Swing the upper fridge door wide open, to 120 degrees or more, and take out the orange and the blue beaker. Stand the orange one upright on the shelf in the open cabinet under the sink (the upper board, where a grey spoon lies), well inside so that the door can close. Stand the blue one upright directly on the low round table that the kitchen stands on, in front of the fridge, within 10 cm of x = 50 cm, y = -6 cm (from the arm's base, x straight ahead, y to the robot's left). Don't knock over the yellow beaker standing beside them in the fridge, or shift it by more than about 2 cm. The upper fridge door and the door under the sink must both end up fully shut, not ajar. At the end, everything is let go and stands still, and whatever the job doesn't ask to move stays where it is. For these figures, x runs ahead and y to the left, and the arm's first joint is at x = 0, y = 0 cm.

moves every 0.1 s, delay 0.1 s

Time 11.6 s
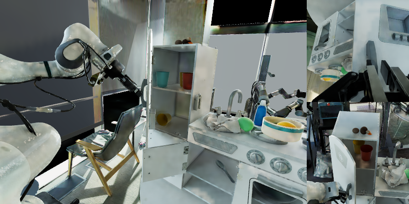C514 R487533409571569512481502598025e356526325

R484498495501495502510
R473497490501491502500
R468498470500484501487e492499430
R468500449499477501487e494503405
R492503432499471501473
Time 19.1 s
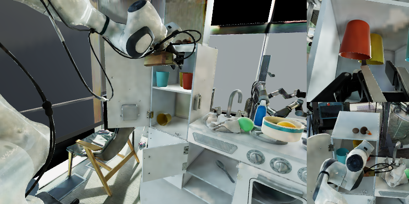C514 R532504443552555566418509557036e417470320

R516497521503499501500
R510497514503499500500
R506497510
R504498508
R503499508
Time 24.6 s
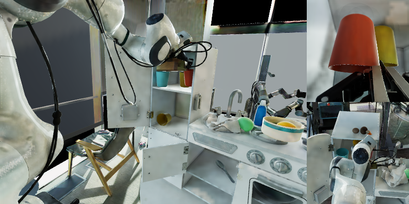C514 R544508455550553569417506556008e439470325

R498500498
hold
hold
R501502499
R501503499
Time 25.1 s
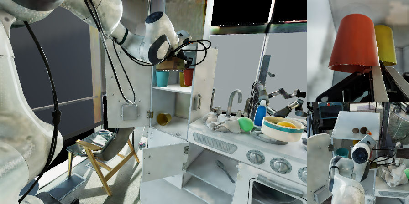C514 R543507455550553568417507555008e438470325

R501503499
R500503499
R500502499
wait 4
R493499491
R486499483
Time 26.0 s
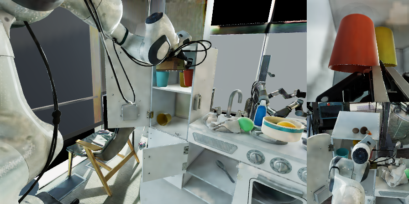C514 R543508454550553568417507556008e436470324

R473497468
R463496457
R454496446498499498492
R448497439498498498492
R445505431498492499492
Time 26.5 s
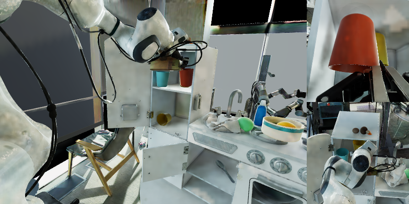C514 R535507444549552570416505555008e423469319

R443513425498486499492
R464537428497483500492
R485557434496482501492
R506576446494483501492
R519585456493484501492
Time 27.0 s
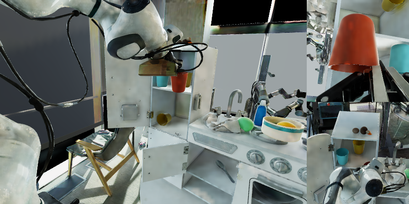C514 R522514418538553576409506541007e409472300

R526587465494485501492
R529586470494485501492
R531586474495487500492
R533587477496488500492
R533589481497490500492
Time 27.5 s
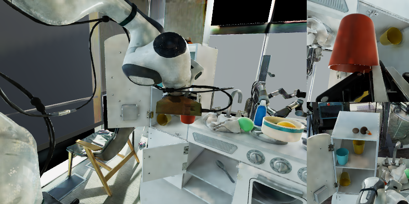C514 R531543401524557579403506525007e420469298

R533591484497491500492
R534593489498494500492
R536594493499495500492
R538596497501497499492
R540599499501499499492
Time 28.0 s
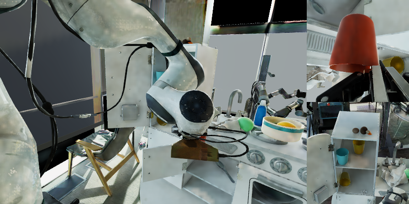C514 R539570394518556581402505518007e438468307

R541601500502500500492
R540603500502500500492
R541589513
R542576524501499500492
R540553538e556543534
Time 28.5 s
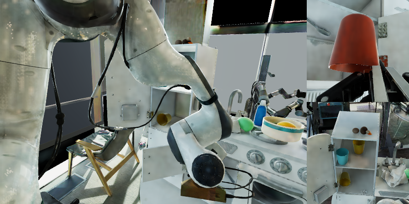C514 R551603393520551584402505520007e465477325

R536535548e542536529
R532523549498500501492
R530518546497502501492
R527518541497505502492
R524519540496506504492
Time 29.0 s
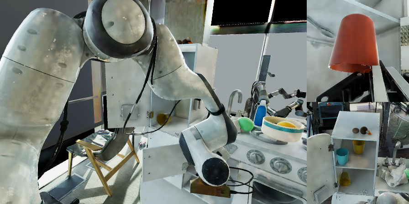C514 R562610408521549584402507520007e477487334

R521522537496507504492
R519524536495507505492
R513526526495505505492
R508528516495503505492
R505526508496502504492
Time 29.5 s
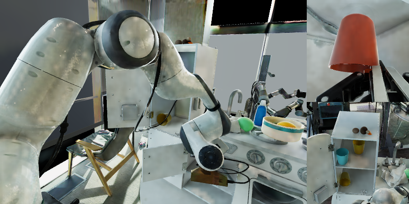C514 R568611419526551582404507526007e479491340

R504523503496502504492
R502520502497502504492
R502517502497502504492
R501516502497502503492
R501516502497501503492
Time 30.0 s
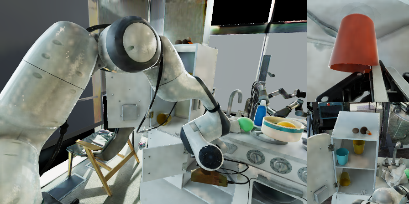C514 R570613420527552581404507527007e480493342

R500515503498501503492
R499512503
R500507502
R500502501
hold
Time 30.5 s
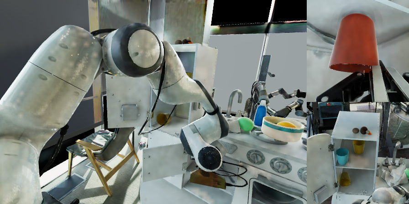C514 R570618421526554580404505529007e482495343

hold
R498499499
R498499499
R498499499
R498499499
R498499499
R498499499
R498499499
R498499499
R499499499
R499499499
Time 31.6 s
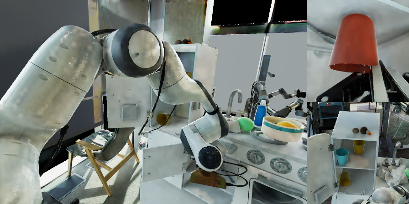C514 R570618421526554580404505528007e482495343

R499499499
R499499499
R499499499
R499499499500500500520
R499499499500500500520
R499498499500500500520
R499498499500500500511
R498495495
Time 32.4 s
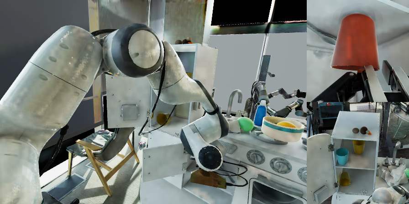C514 R570618421526555580404505528027e482495343

R497492491
R495487485
R495482481501500500500
R491479471501500500505
R488476463502499501505
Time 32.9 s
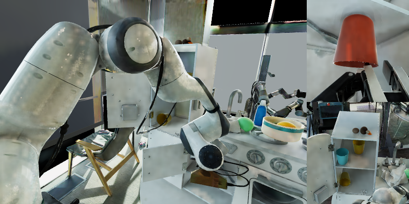C514 R569616418526555579404505528027e480493342

R482477448500498503500
R477477437499497505500
R477479439499497505500
R478481447500498505500
R483485468501499503500
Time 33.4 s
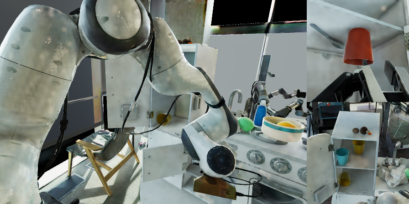C514 R565610397522559577404503526033e475484332

R487489486502499502500
R492493499
R495495504
R498496504
R499496504
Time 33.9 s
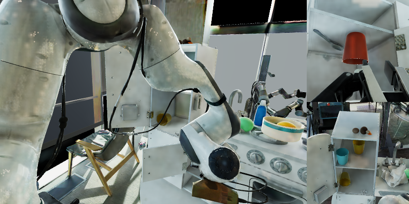C514 R561607391521560577403501526033e471481328

R500497503
R501497502
R501498500
R502499500
R502499499
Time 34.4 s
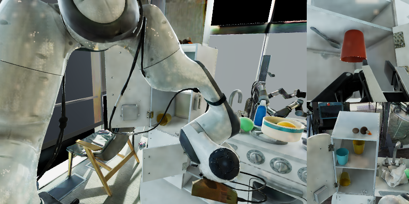C514 R560607392520559578403500525033e471481328

hold
hold
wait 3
R483492502497497501491
R466484503495495501491
R442472505492492502485
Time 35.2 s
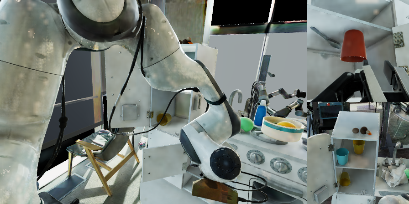C514 R560606391520559578403500525031e471480327

R425462504489490501492
R413456503487489501485
R408452502487489500491
R410454508487489499487
R413458515486489499493
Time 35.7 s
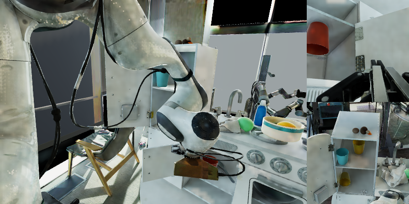C514 R535594395505570571400498508006e452471319

R428470536486490498494
R443481555487491497500
R459495569488492497500
R470507575488492498500
R486527558491495498500
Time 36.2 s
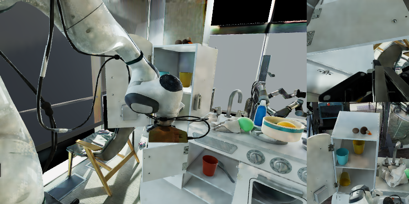C514 R510583409496580560400499495000e435468311

R500545540494497499500
R510557516
R515560501
R520542485501502499500
R523523473502502499500
